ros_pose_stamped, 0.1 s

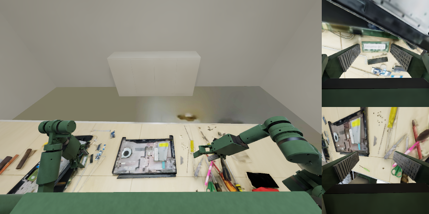R 358 -199 151, 9 45 -89, 0 -89 -45, 84. L 408 500 7, 0 0 -100, 98 18 0, 75. Base. Camera 111 2 724, 75 1 -66, 0 -100 -1
right_pose: {position: {x: 0.3585, y: -0.1992, z: 0.1507}, orientation: {x: -0.972, y: 0.010, z: -0.044, w: 0.231}}
right_gripper: {position: 0.0836}
left_pose: {position: {x: 0.4082, y: 0.4998, z: 0.0070}, orientation: {x: 0.640, y: 0.769, z: 0.000, w: 0.000}}
left_gripper: {position: 0.0745}
base: {forward: 0.0000, left: 0.0000, turn_left: 0.000}

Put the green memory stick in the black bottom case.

right_pose: {position: {x: 0.3585, y: -0.1991, z: 0.1508}, orientation: {x: -0.972, y: 0.010, z: -0.044, w: 0.231}}
right_gripper: {position: 0.0850}
left_pose: {position: {x: 0.4081, y: 0.4998, z: 0.0072}, orientation: {x: 0.640, y: 0.769, z: 0.000, w: 0.001}}
base: {forward: 0.0000, left: 0.0001, turn_left: -0.001}
